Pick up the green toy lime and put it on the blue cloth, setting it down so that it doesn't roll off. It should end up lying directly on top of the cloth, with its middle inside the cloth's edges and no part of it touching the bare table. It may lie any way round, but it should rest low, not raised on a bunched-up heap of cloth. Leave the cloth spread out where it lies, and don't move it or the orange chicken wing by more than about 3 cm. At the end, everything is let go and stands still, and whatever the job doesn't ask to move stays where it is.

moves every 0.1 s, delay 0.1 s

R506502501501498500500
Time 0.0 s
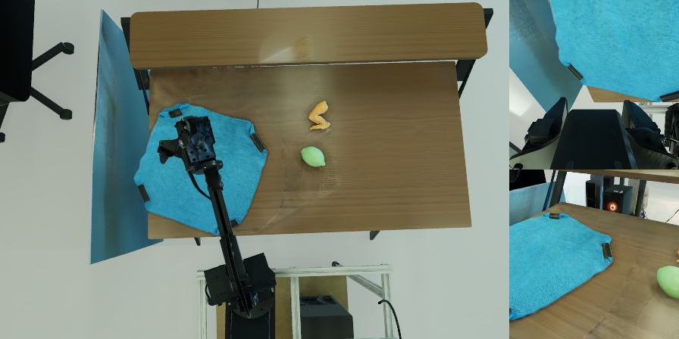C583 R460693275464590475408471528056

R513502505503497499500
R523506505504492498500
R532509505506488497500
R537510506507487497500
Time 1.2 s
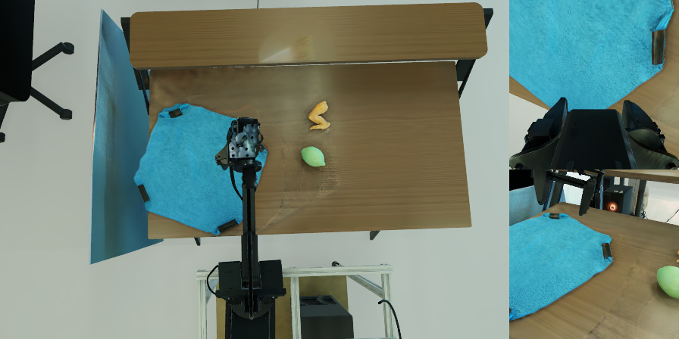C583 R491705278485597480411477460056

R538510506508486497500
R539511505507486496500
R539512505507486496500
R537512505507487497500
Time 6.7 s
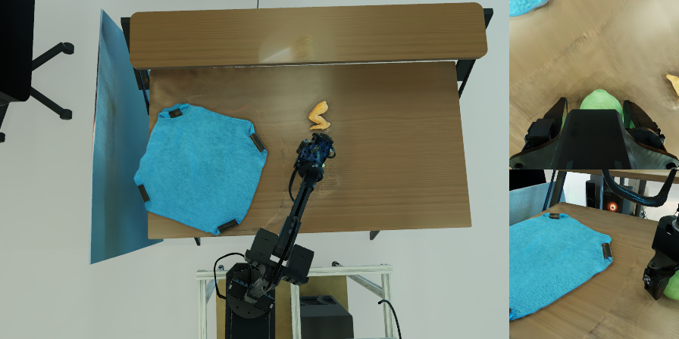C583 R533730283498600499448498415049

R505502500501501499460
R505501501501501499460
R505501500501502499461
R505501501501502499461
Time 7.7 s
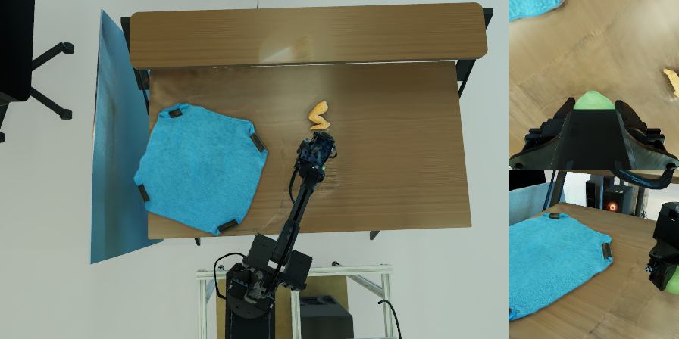C583 R532723282498600498448497415040

R482479503
R490489503
R495494501
R497495501
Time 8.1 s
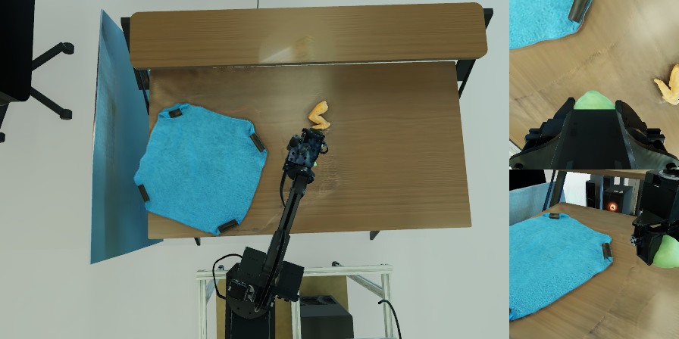C583 R526716283499600501449500414040

R501499500500502499490
R504503499499502500490
R504503499
R504502499
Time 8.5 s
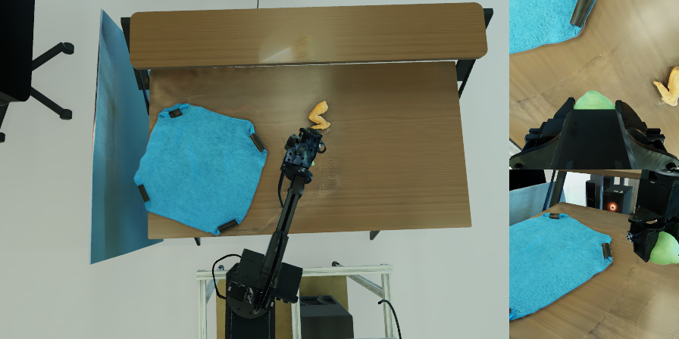C583 R525715283499600501449500414040

R504500500
R504499501
R504500501
R504499501
R504499501
R504499501
R503500501
R504499501
R504499501
R504499501
R503500501
R503500501
R502500501
R502499501
R503500501
R502499502
R502500501
R502499501
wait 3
R502500501
hold
R493498500
R484495500
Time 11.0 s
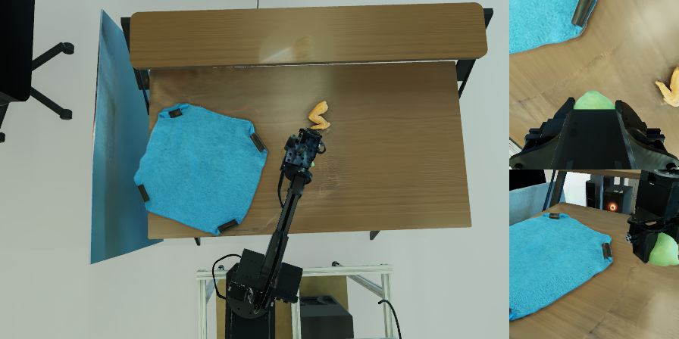C583 R525716282499600501448500414040

R473495499501499499490
R465494497
R467494498
R467495498
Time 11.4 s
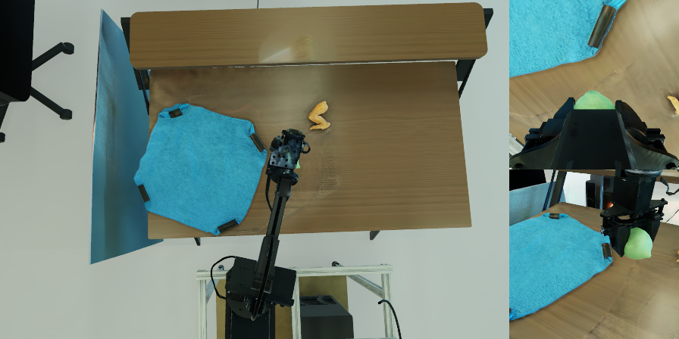C583 R515715281498600499447499415040

R465497497
R462497497
R474497499
R475498499
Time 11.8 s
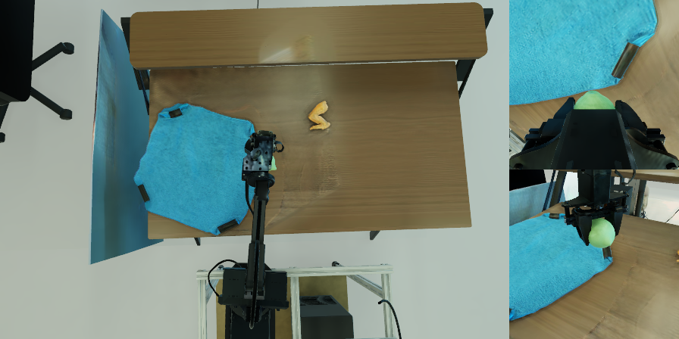C583 R502714280499600499447498415040

R468500498
R462500497
R474499498
R475502498
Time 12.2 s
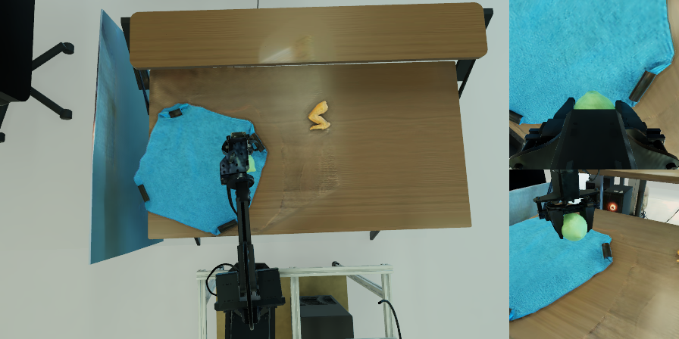C583 R491715279499600498447498415040

R469507498500500500490
R465510497
R464513498
R466515498
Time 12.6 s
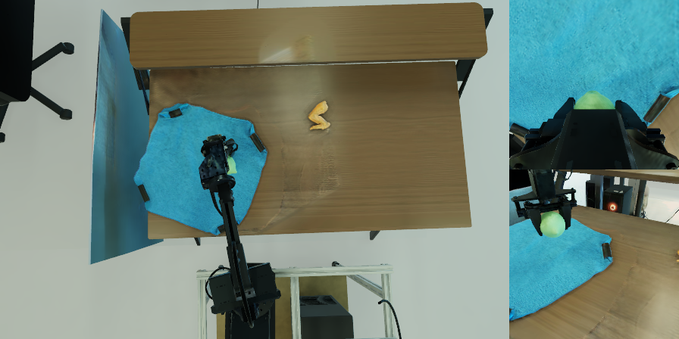C583 R480717278499600499446499416040

R475512498
R482514498
R486515499
R488514499
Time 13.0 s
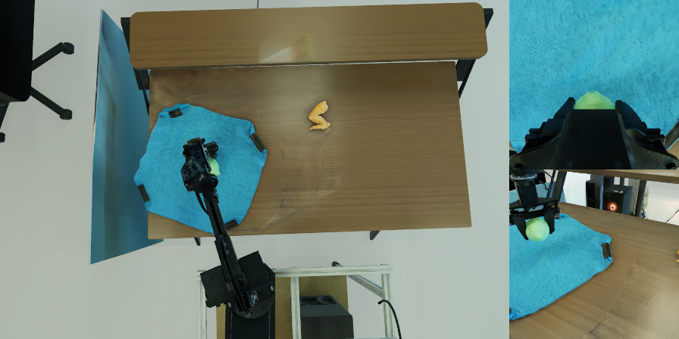C583 R470722278499600500447499415040

R493510499
R496510499
R496510500
R497510499
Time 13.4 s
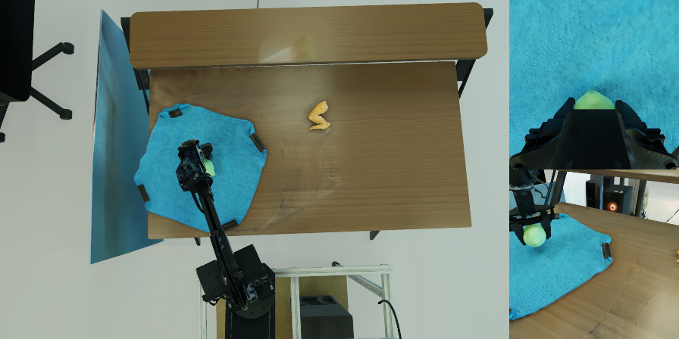C583 R468726277499600500447499415040

R497509499
R498506499
R499505499
R499506500
